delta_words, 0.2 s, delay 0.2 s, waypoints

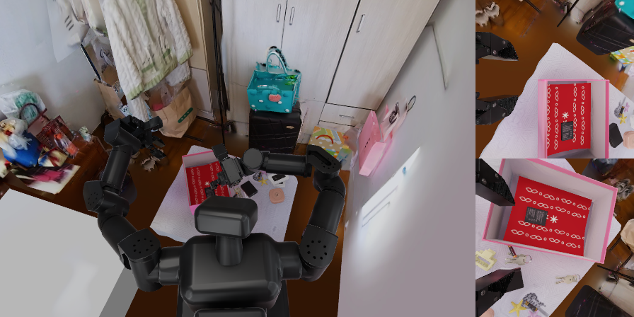R -51 1152 602, -14 94 30, 91 0 42, 70. L -347 1135 759, 42 90 10, 22 1 -98, 25. Camera 1304, 0 84 54, 100 -1 0

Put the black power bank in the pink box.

R right 59 down 14 away 10 tipaway 0 L left 6 tipleft 1 open 1
